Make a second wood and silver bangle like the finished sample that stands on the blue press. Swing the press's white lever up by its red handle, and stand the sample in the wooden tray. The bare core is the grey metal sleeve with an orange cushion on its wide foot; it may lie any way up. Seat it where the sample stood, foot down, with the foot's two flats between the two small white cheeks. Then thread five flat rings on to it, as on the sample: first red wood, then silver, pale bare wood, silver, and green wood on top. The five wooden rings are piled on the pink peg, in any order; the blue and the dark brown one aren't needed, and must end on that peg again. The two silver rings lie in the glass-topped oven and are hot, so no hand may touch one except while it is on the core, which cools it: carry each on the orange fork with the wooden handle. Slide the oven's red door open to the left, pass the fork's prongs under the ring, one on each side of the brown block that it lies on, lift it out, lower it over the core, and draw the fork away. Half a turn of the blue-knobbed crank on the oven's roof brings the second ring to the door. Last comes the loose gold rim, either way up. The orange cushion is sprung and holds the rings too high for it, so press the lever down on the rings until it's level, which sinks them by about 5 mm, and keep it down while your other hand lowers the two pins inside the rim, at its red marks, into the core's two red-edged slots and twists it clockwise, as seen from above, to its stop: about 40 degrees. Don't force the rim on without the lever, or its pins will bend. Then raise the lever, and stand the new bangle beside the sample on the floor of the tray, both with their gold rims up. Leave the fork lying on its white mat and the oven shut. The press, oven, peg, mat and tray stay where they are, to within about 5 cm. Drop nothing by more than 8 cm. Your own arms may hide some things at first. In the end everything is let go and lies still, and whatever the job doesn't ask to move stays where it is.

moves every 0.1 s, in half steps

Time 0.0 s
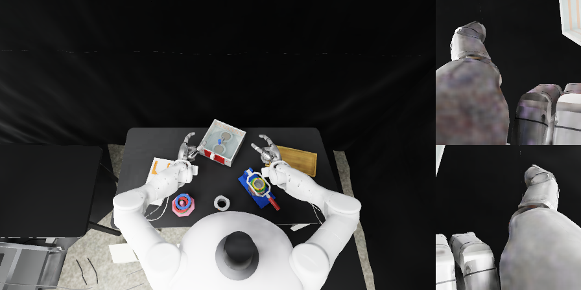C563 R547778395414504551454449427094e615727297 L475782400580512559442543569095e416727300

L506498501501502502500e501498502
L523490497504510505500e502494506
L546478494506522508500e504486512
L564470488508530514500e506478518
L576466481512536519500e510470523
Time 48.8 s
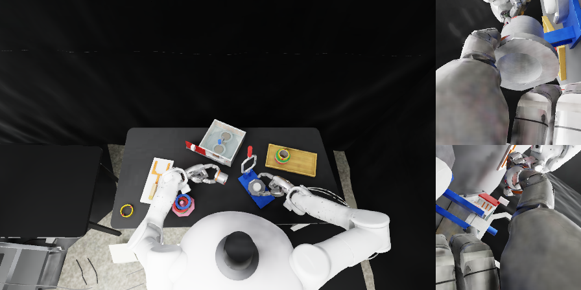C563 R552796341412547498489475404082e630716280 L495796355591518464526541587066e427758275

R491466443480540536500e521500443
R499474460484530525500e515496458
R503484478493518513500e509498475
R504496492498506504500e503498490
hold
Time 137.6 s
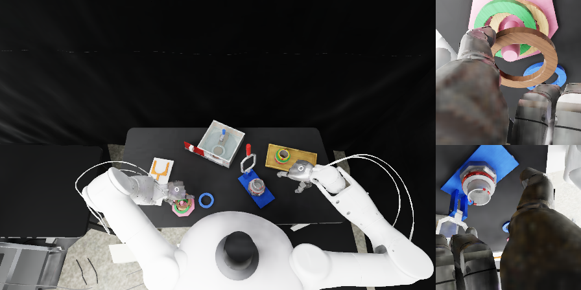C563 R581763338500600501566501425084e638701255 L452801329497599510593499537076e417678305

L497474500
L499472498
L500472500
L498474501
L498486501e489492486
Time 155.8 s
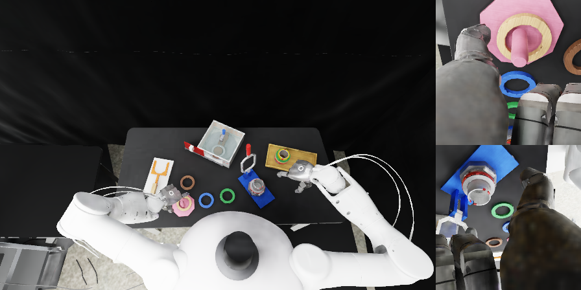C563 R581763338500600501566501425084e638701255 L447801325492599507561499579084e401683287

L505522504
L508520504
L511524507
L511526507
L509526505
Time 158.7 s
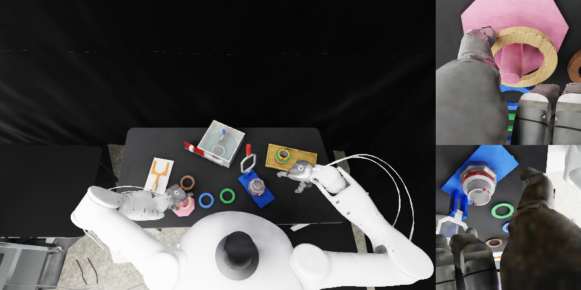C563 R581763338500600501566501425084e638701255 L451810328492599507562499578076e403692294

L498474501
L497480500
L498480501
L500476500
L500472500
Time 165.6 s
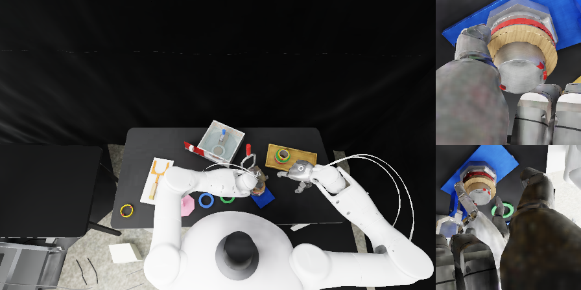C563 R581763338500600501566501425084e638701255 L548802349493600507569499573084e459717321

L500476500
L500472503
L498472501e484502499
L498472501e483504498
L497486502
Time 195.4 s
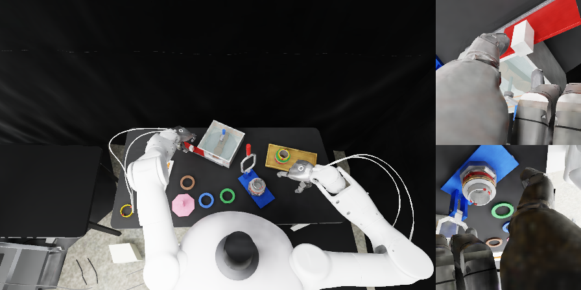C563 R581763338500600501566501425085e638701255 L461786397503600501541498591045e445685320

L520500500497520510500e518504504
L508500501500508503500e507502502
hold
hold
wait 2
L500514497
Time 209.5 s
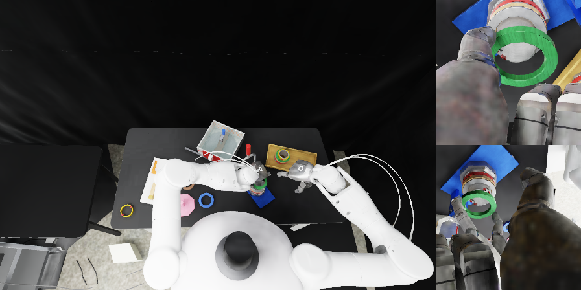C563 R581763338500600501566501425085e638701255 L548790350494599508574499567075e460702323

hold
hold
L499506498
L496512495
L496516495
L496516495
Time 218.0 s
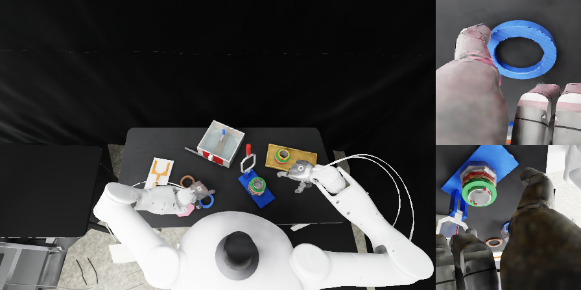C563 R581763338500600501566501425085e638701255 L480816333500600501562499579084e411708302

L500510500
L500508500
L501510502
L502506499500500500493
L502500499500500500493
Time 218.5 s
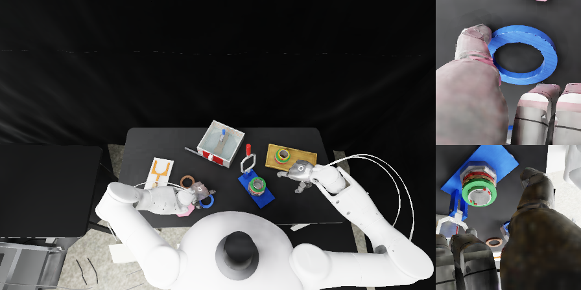C563 R581763338500600501566501425085e638701255 L480818333500600501562499579082e412709303

hold
hold
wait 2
L498500501500500500492
L498500501500500500492
hold
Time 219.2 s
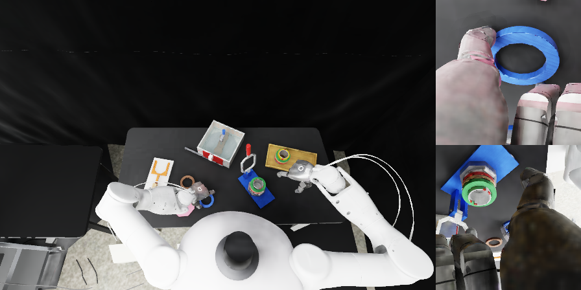C563 R581763338500600501566501425085e638701255 L480818333500600501562499579076e411709303

hold
hold
L500488500
L500476500
L500474500
L499474498
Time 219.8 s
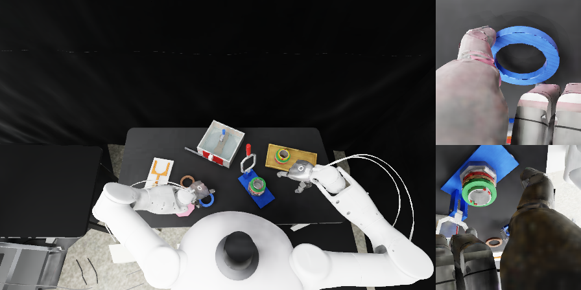C563 R581763338500600501566501425085e638701255 L480813333500600501562499578076e410707302

L499484498
L498494501
hold
Le495506494
Le495506494
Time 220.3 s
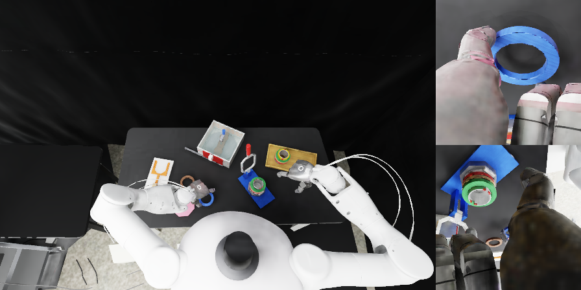C563 R581763338500600501566501425085e638701255 L480812333500600501562499579076e409706300

hold
hold
hold
hold
hold
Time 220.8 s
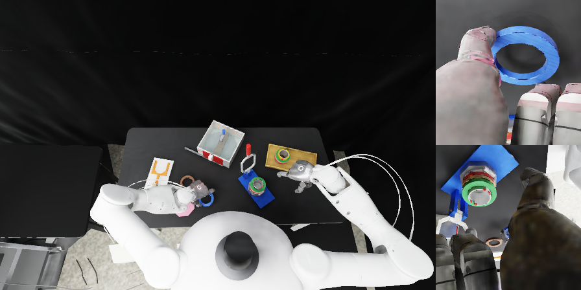C563 R581763338500600501566501425085e638701255 L480812333500600501562499579075e408706299

hold
L498498497e494502492
L491488495498500494500e475506471
L475474491495500491500e455506442
L454464490498500491500e442504416
L434458490501498494500e440500397
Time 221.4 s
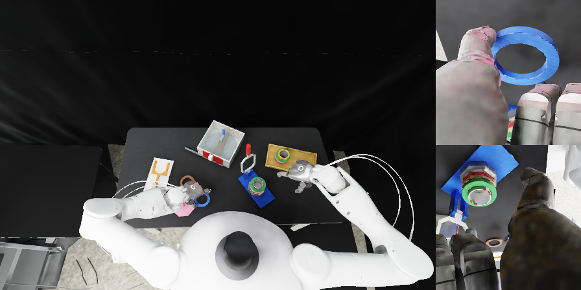C563 R581763338500600501566501425085e638701255 L474805331506600500563497578075e399707286

L415456488e447494387
L402458482501498504500e457486386
L403462479502498509500e471480398
L418470480500498510500e483480419
L449482487499498506500e492486451
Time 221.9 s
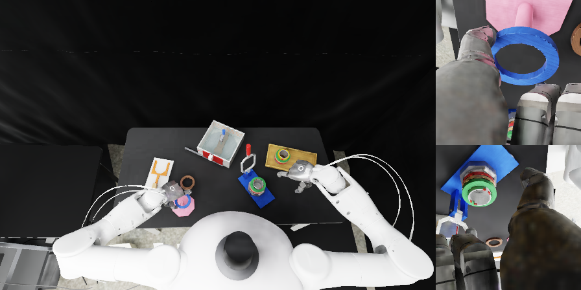C563 R581763338500600501566501425085e638701255 L451795326501600500562499578075e390704261

L481494495e498494481
hold
hold
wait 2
L500512500
L500524500
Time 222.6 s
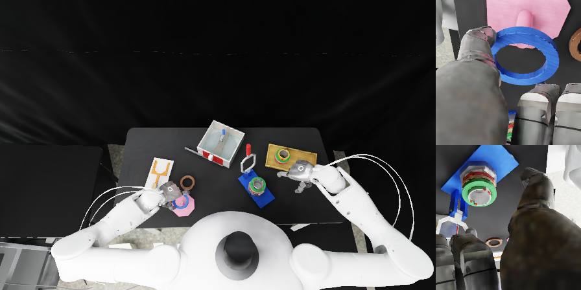C563 R581763338500600501566501425085e638701255 L450796326501600500562499579075e390704260

L500520500
L500520500
L501526502
L501524502
L500524500
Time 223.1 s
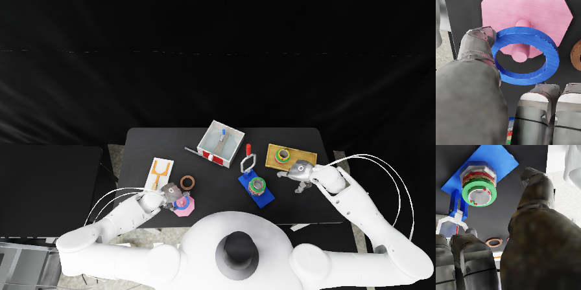C563 R581763338500600501566501425085e638701255 L450802326501600500562499579075e390706264

L500528500
L502528499
L502526499
L500526500
L500526500
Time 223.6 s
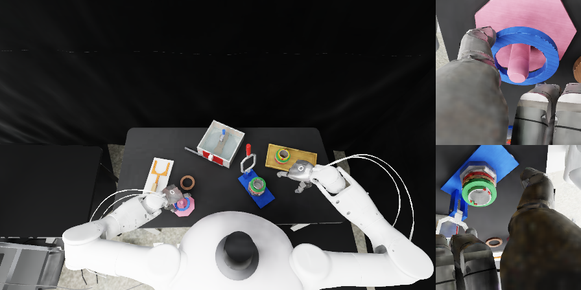C563 R581763338500600501566501425085e638701255 L450810326501600500562499579075e391708268

L500528500
L500528500
L502526499
L502520499
L501514502
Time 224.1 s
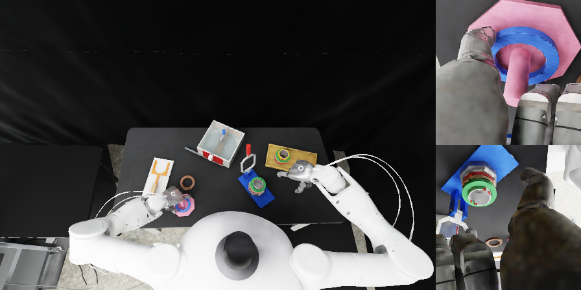C563 R581763338500600501566501425085e638701255 L450816326501600500562499579075e393711271

L501506502500500500507
L502502499500500500507
hold
hold
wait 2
L500500500500500500509
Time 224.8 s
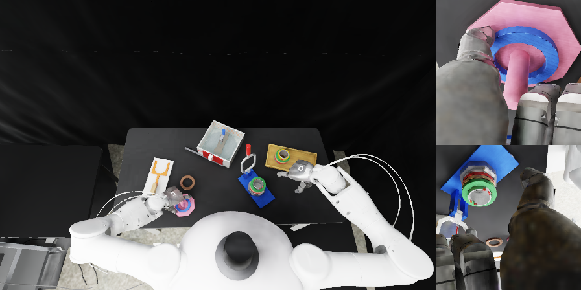C563 R581763338500600501566501425085e638701255 L450817326501600500562499579079e393711272

L500500500500500500509
hold
hold
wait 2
L500488500
L500476500
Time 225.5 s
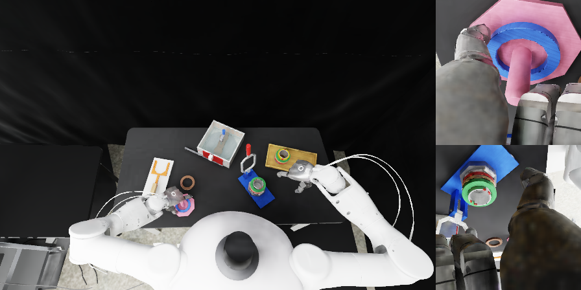C563 R581763338500600501566501425085e638701255 L450815326501600500562499579084e393710271

L497472502
L498472501
L498472501
L498472501
L498480501
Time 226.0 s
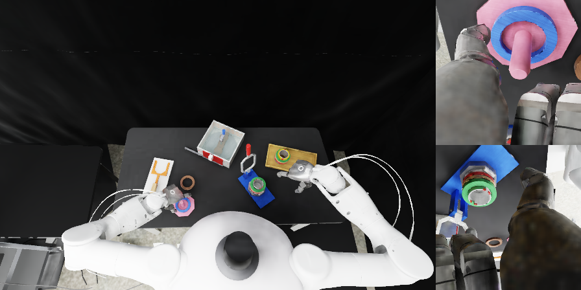C563 R581763338500600501566501425085e638701255 L450808326501600500562499578084e391707267

L497480500
L497474500
L498472501
L498472501
L498472501
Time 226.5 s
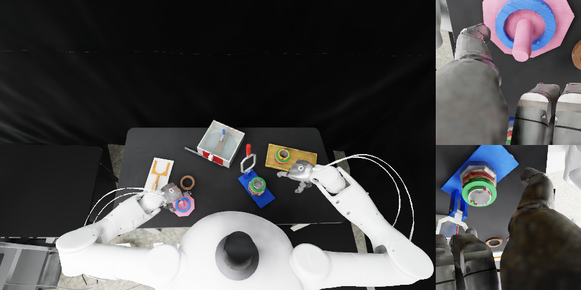C563 R581763338500600501566501425085e638701255 L450801326501600500562499578084e390705263

L498472501
L498480501
L498492501
hold
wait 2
L497506512498498501500e501504512
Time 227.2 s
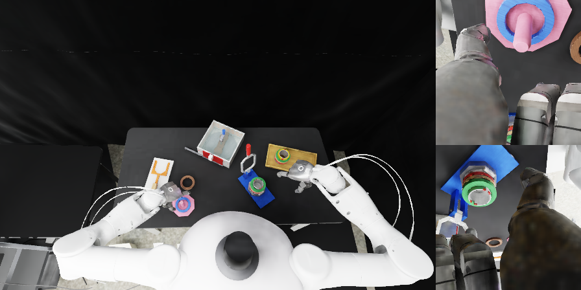C563 R581763338500600501566501425085e638701255 L450798327501600500562500579084e390705263

L496524544498492501500e508514542
L499542580500486500500e518526575
L506548602500484500500e530532593
L514544606500484500500e538534595
L520534594503486500500e539528579
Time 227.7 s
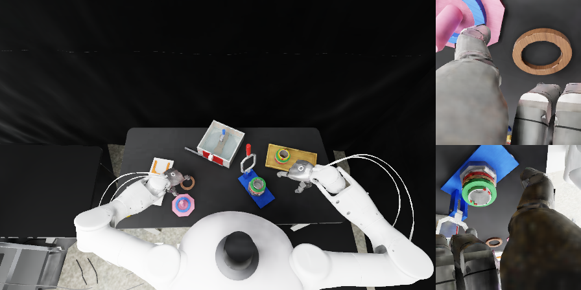C563 R581763338500600501566501425085e638701255 L450808350500600500549500587084e396711280

L518520559503490500500e528518549
L509508521e512508519
L502502503
hold
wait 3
L505512504
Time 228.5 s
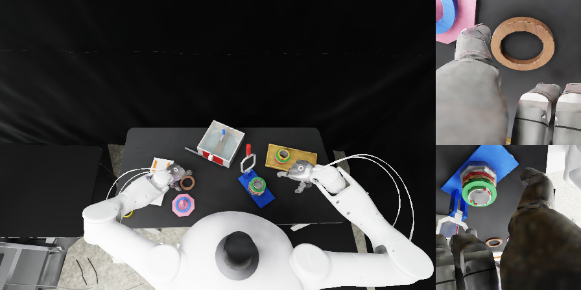C563 R581763338500600501566501425085e638701255 L451811355500600501547500588084e400713286

L509520505
L512520506
L509516505
L504516502
L500518500
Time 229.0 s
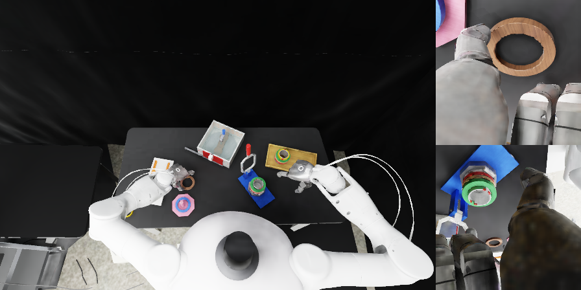C563 R581763338500600501566501425085e638701255 L453815357500600501547499588084e402716289

L502518499
L502510499
L500508500
L498510501
L500506500500502500493
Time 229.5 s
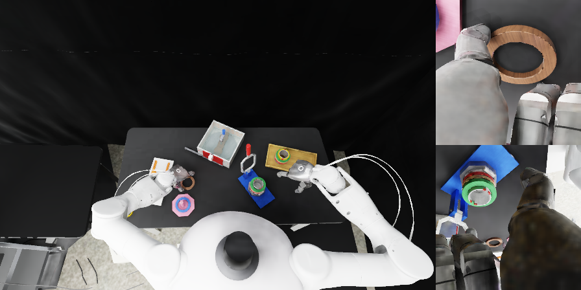C563 R581763338500600501566501425085e638701255 L453818357500600501547500588084e403717290

L502502499500502500493
hold
hold
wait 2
L500500500500500500492
L500500500500500500492
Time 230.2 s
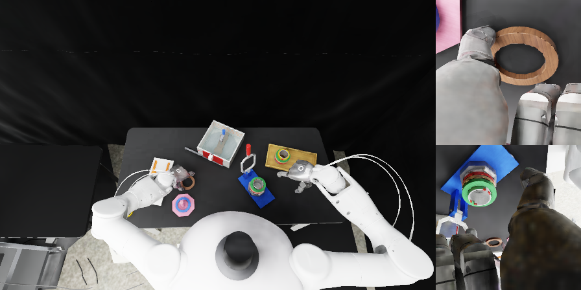C563 R581763338500600501566501425085e638701255 L453818357500600501547500588076e403717290

hold
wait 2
L500488500
L500476500
L497472502
L498470501
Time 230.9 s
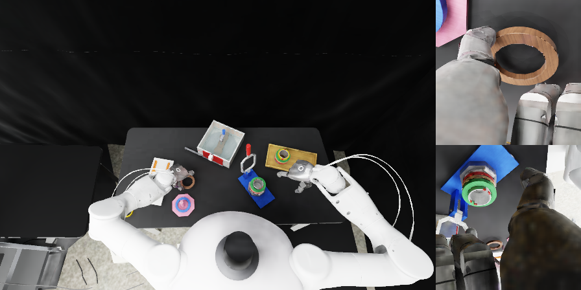C563 R581763338500600501566501425085e638701255 L454814356500600501548500588076e402715289

L498480501
L498494501
hold
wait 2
L493496498e498494497
L480486490499500506500e490480490
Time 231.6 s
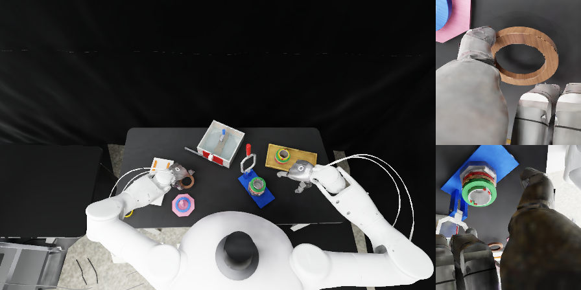C563 R581763338500600501566501425085e638701255 L453811356499600500547500588076e400713287

L463472478500502510500e481464479
L450462465501502512500e473452465
L447456455501502512500e470448452
L454454447502500509500e470450442
L468456436500496503500e473460432
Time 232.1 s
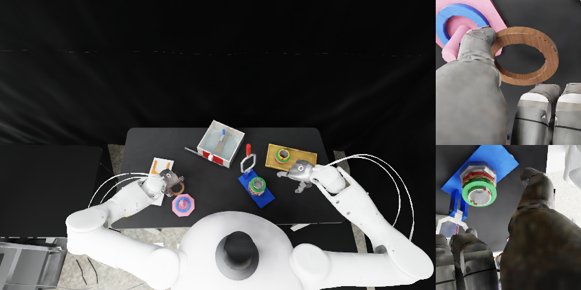C563 R581763338500600501566501425085e638701255 L441801342490600500549505587076e394701276

L491458433e476472427
L512464437501496494500e482488428
L528468445501496489500e487500434
L538472455500498487500e491508446
L537478469501500489500e495512461
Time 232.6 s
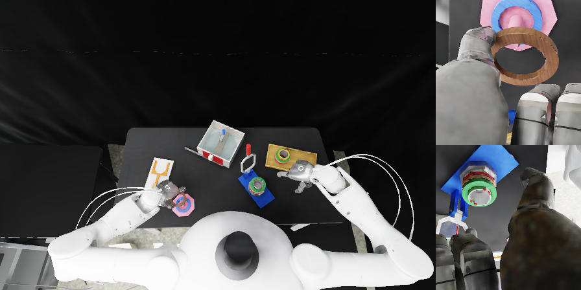C563 R581763338500600501566501425085e638701255 L447793327498600499547502588076e390699260

L524488482502500493500e497508477
L509494495e499502493
hold
hold
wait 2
L500512500
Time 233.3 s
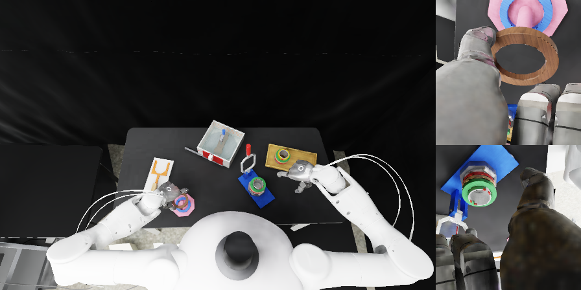C563 R581763338500600501566501425085e638701255 L449792325500600500547500588076e389699258

L500524500
L499522498
L500522497
L502526499
L500522500
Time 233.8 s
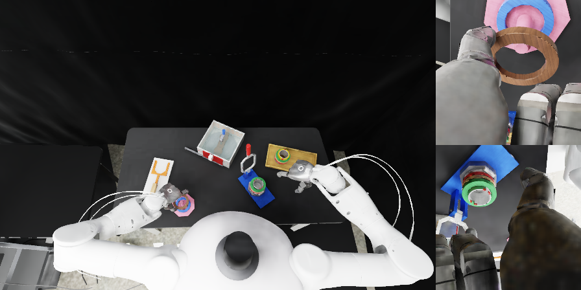C563 R581763338500600501566501425085e638701255 L449798325500600500547500588076e391696267

L500522500
L500526500
L502528499
L502528499
L500526500
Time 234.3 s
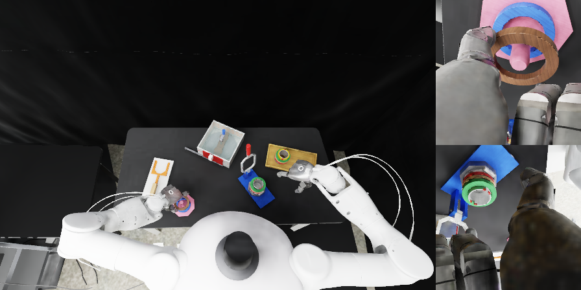C563 R581763338500600501566501425085e638701255 L449805325500600500547500588076e393697275

L500526500
L502518499
L502518499
L501524502
L500526500
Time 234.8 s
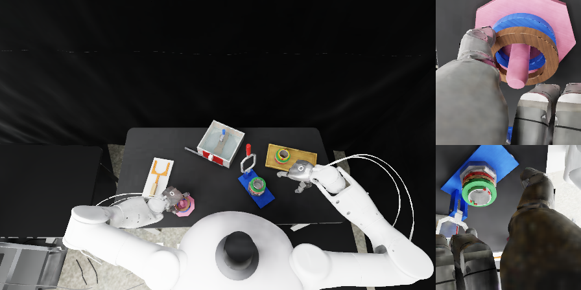C563 R581763338500600501566501425085e638701255 L449812325500600500547500588076e395699281

L500516500
L502510499
L500510500
L500506500500500500507
L501502502500500500507
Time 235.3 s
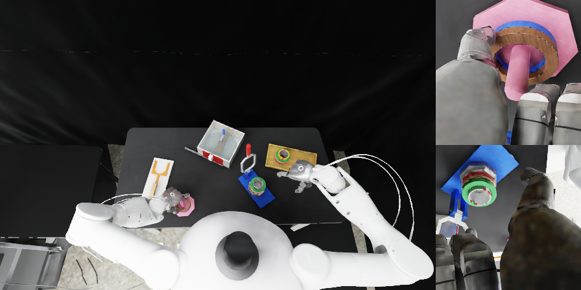C563 R581763338500600501566501425085e638701255 L449814325500600500547500588077e396700283

hold
hold
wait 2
L500500500500500500509
L500500500500500500509
hold
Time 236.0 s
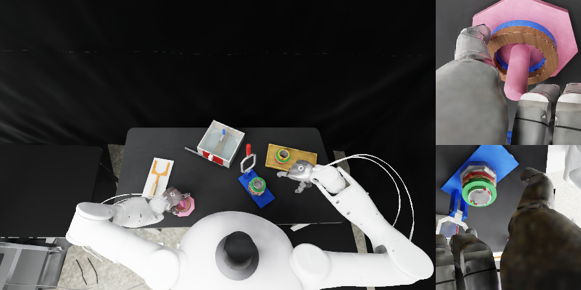C563 R581763338500600501566501425085e638701255 L449814325500600500547500588084e396700283

hold
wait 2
L500488500
L500476500
L499472498
L499472498
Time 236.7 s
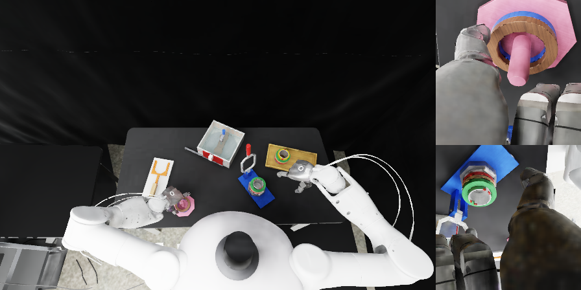C563 R581763338500600501566501425085e638701255 L450809325500600500547500588085e395698279

L498472501
L498482501
L500482500
L500474500
L498472501
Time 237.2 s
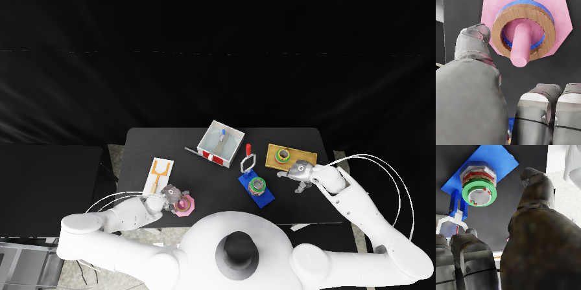C563 R581763338500600501566501425085e638701255 L450803325500600500547500588085e392696273

L500472500
L500472500
L500480500
L500480500
L499476498
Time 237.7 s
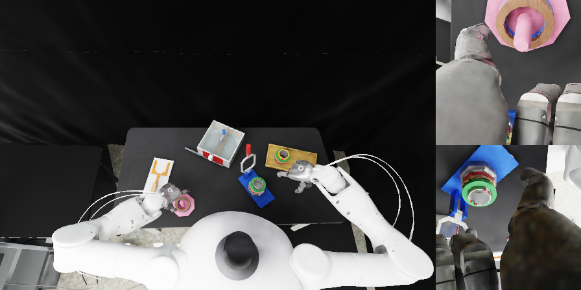C563 R581763338500600501566501425085e638701255 L450796325500600500547500588085e390697265

L498474501
L500472500
L500472500
L500480500
L500492500
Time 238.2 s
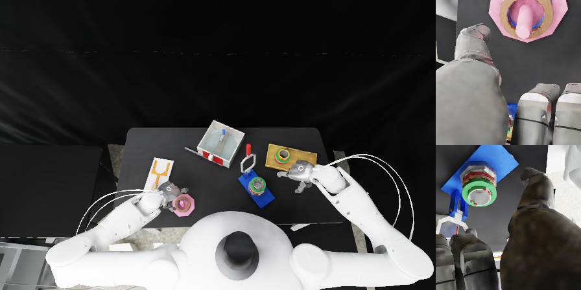C563 R581763338500600501566501425085e638701255 L450790325500600500547500588085e389701255

hold
hold
hold
L490506503499494498500e499502496
L455526507498478494500e500512480
L407548507497458490500e501520459
